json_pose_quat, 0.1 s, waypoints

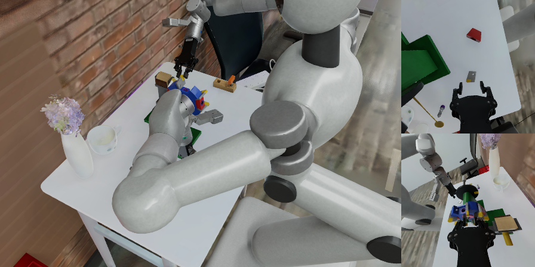R 453 -133 218, -20 86 -48, 93 1 -38, 23. L 292 104 71, -8 -12 -99, -94 34 3, 55. Camera -76 710 983, 32 -60 -73, -88 -47 0
{"right": {"position": [0.453, -0.133, 0.218], "rotation": [0.461, -0.667, -0.541, -0.222], "gripper": 0.023}, "left": {"position": [0.292, 0.104, 0.071], "rotation": [0.066, 0.572, -0.817, 0.028], "gripper": 0.055}}

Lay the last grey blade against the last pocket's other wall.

{"right": {"rotation": [0.460, -0.666, -0.542, -0.226], "gripper": 0.024}, "left": {"position": [0.288, 0.102, 0.067], "rotation": [0.040, 0.541, -0.840, 0.015], "gripper": 0.056}}
